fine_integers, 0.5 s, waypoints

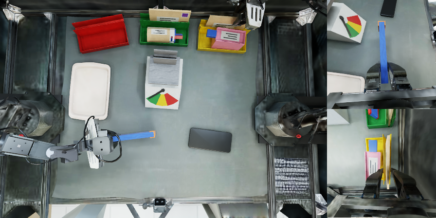R 358 -270 92, 1 27 -96, 100 -6 0, 21. L -69 149 62, 7 -64 -77, -99 -12 0, 17. Camera -10 -1 705, 7 -2 -100, 0 -100 2
35760,-26974,9235,-21411,-20120,-2883,2077,-6900,14875,6177,19367,-17134,7019,1696

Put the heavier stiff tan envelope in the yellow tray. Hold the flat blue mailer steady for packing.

32569,-25324,15999,-21486,-20103,-3054,2134,-6891,14870,6180,19364,-17117,7030,0
